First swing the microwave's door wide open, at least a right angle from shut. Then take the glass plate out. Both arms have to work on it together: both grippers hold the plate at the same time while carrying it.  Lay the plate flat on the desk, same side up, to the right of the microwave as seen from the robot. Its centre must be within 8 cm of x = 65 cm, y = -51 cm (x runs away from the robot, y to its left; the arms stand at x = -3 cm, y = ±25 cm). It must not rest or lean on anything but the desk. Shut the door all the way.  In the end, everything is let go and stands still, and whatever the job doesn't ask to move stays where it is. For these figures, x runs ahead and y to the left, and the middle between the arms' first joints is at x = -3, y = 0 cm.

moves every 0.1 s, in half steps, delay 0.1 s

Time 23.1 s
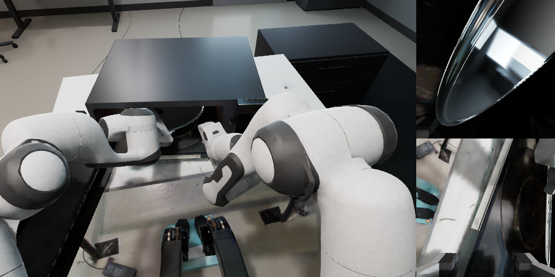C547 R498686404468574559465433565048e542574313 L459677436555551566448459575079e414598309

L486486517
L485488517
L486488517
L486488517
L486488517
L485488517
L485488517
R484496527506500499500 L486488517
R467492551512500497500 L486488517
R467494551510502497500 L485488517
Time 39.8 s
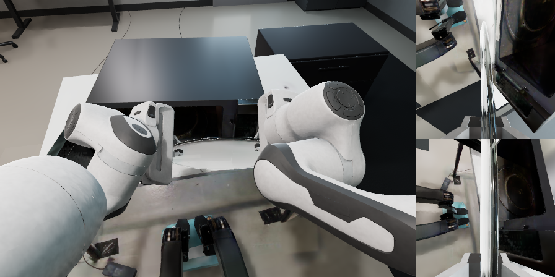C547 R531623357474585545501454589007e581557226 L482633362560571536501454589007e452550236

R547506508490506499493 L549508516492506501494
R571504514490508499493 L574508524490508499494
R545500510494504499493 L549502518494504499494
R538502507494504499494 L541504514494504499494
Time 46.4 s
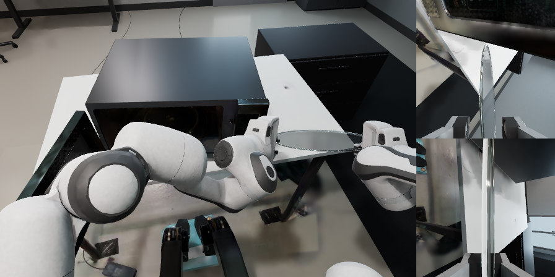C547 R624666388484561578495421561006e625582257 L558662389567551553511422561029e452593308

R497526506504494498493 L441488485504518526500
R497520506 L451488490500514520500
R497524506504496500493 L451482490500512520500
R498526504504496498493 L449490488504516526500
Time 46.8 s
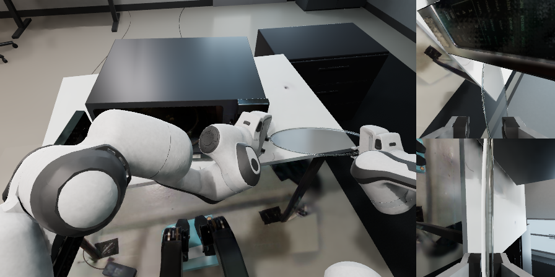C547 R624671389482559579493419558006e629589257 L546658387564561547531424558029e447578299

R495524506 L451490490502512522500
R495526508504496498493 L451478490500512520500
R497526508504494498493 L447488487502516524500
R497524506504496500493 L447490487502514522500
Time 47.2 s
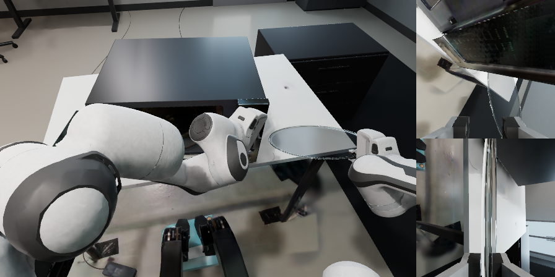C547 R624676390481557580490418556007e632594259 L536655385557571542549430552029e447569290

R497528506504496500493 L449480486500512520500
R495528508506494499492 L445486483500514522500
R495530510506494499492 L435484484500512524500
R495534510506494499492 L437478483500512522500
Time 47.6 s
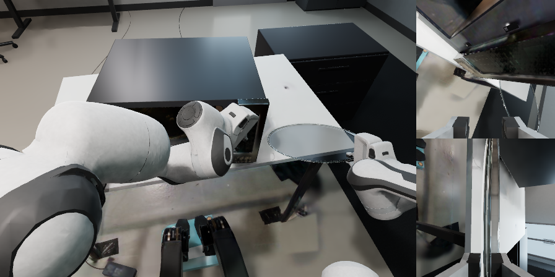C547 R625681391479555581488416553007e635601259 L524652383549579537564438546029e445562281

R497530508504496498492 L442484479500512520500
R497530512504494498492 L431482480498510522500
R497534512506494499492 L430478478498510520500
R495536512506494499492 L436478474498508520500
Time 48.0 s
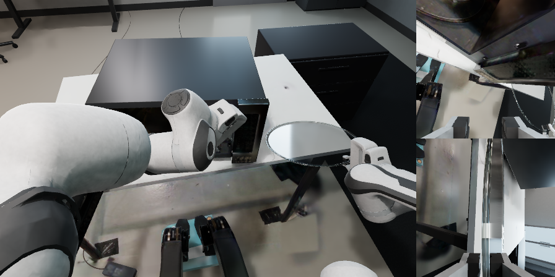C547 R625688393477552582486415550008e637610260 L511647379540586533576449540029e444556270

R495536510506494499491 L436482474498508518500
R495520508 L461490485497504512500
R495518508 L461486485497504510500
R495524510504496498491 L452486480497504512500
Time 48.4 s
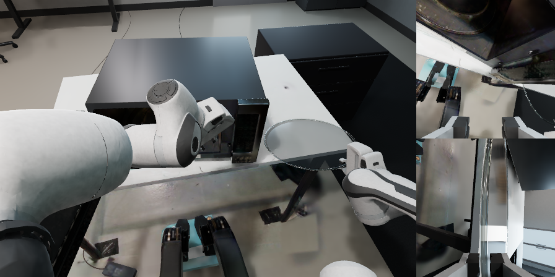C547 R625694395476550583484413547008e639618260 L500644375532590530582458538029e443552262

R495534514506494497491 L430478472497502516500
R495528510504496498491 L456484480497502510500
R495520506502496498491 L464490479497502508500
R495516510502496498491 L452488476495500508500
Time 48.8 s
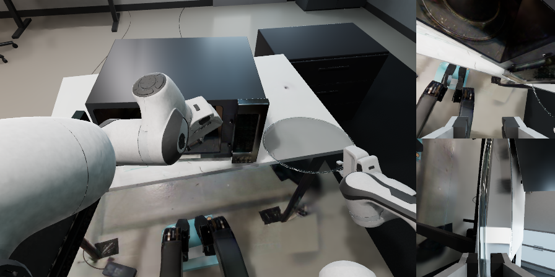C547 R625700396475548584483412545009e640626261 L490640371525593528586465537029e443550253

R495528512504494498491 L431478468495500512500
R493524509504496500491 L458482478495500508500
R493516507504496500490 L464490479495498506500
R493512507504496498490 L452488476494498505500
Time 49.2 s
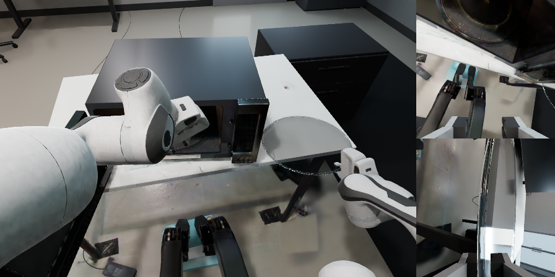C547 R625704398474547585481412543009e640632262 L480637366520595524588472539029e443549244

R495518510504494498490 L433478466493496509500
R493516507 L456482474495498506500
R494512505 L462488475496496504500
R494510505502498500490 L450488472494494503500
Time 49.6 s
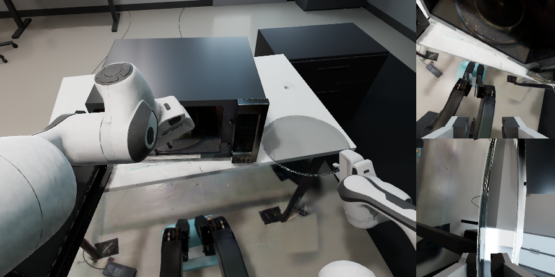C547 R625707399473545585480411541009e640637262 L469633361515597521588477542029e443549237

R491514507504496498490 L435478462492492505500
R494512505 L458482472495496506500
R494508503 L462488475496496504500
R494504503 L450488472494494503500
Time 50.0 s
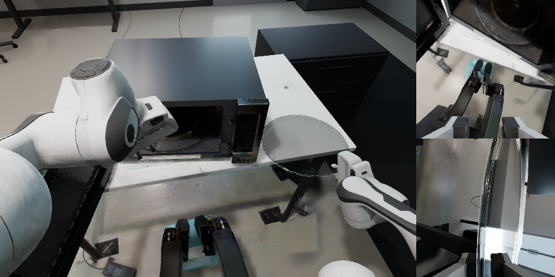C547 R625710400472544585479411539010e639640262 L459630355512598517586482547029e444549230

R494506505 L433480462492494505500
R492506505502498500490 L456482472495496506500e514506473
R494506503 L462488475494496503500e514506477
R494506503504496500490 L452488470494494503500
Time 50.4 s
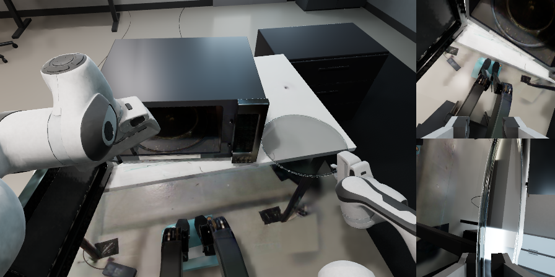C547 R625711401472544585479410539010e639642263 L449626349509599514585486551029e445550225

R494506503 L437478464492492503500
R494504501 L456482474495496506500
R492502501 L460488476494498505500
R492502503 L448490475494496503500
